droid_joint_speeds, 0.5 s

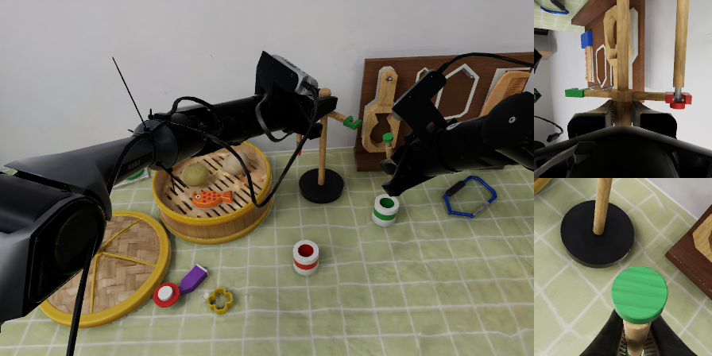R joints 13 101 -65 36 16 -59, 449 -147 136, 61 33 -72, 64 -74 20, 9. L joints -19 131 -102 73 -40 -63, 536 -54 199, 50 -85 -18, 86 51 0, 19. Camera 18 20 539, 71 4 -70, -1 -100 -7

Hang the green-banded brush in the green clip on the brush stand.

[-0.18, 0.42, -0.61, 0.30, 0.58, -0.39, 1.00, 0.00, 0.00, 0.00, 0.00, 0.00, 0.00, 0.94]
